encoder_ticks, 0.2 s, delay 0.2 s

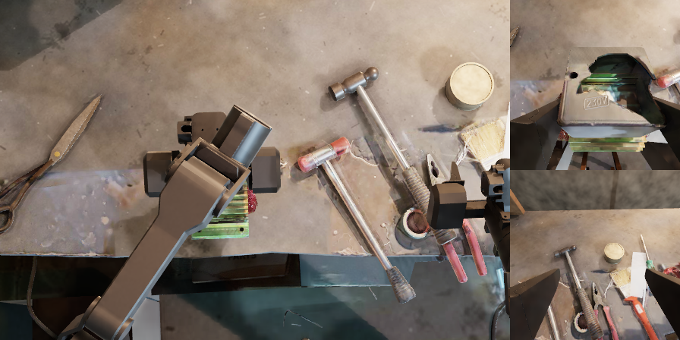R joints 0 69 73 -44 -1 1, 349 -309 276, 77 1 -63, 0 -100 -3, 86. L joints -37 122 123 -75 -12 -34, 397 58 161, 34 1 -94, -1 -100 -1, 75. Camera 153 11 1362, 19 -1 -98, -6 -100 0
2044,2828,2879,1550,2036,2059,86,1632,3440,3445,1198,1910,1659,75

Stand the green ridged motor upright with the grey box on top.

2044,2828,2879,1550,2036,2059,86,1616,3352,3285,1337,1881,1688,36
